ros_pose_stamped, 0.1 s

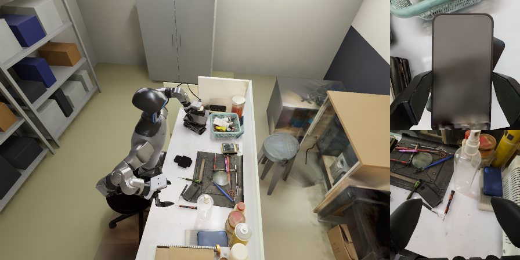R 162 -279 215, 75 30 -59, 35 -94 -3, 82. L 153 308 87, 47 -8 -88, -18 -98 0, 69. Camera 331 -650 1002, -13 68 -73, 98 18 0
right_pose: {position: {x: 0.1625, y: -0.2794, z: 0.2154}, orientation: {x: -0.877, y: -0.154, z: -0.446, w: 0.093}}
right_gripper: {position: 0.0818}
left_pose: {position: {x: 0.1534, y: 0.3083, z: 0.0874}, orientation: {x: 0.965, y: -0.086, z: 0.247, w: 0.022}}
left_gripper: {position: 0.0689}

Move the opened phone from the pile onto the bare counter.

left_pose: {position: {x: 0.1515, y: 0.2884, z: 0.0958}, orientation: {x: 0.954, y: -0.169, z: 0.244, w: 0.043}}
left_gripper: {position: 0.0568}
